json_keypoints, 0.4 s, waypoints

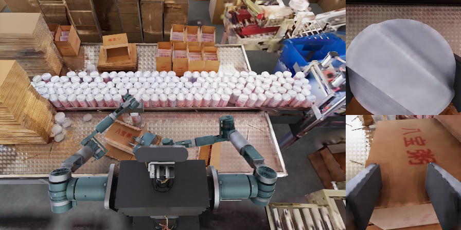R 364 202 165, 46 79 -41, 87 -50 0, 40. L 616 220 98, 21 0 -98, 0 -100 0, 62. Camera -179 -14 1314, 54 -3 -84, -2 -100 2
{"right": {"points": [309.7, 107.1, 214.3, 338.2, 217.0, 165.3, 390.3, 187.0, 165.3]}, "left": {"points": [590.2, 219.8, 215.2, 616.0, 178.5, 98.1, 615.9, 260.5, 97.9]}}

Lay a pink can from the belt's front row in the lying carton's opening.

{"right": {"points": [308.9, 107.4, 213.8, 337.6, 216.2, 162.6, 389.4, 185.9, 162.4]}, "left": {"points": [585.1, 218.8, 252.0, 609.4, 198.3, 134.5, 610.1, 238.9, 134.6]}}
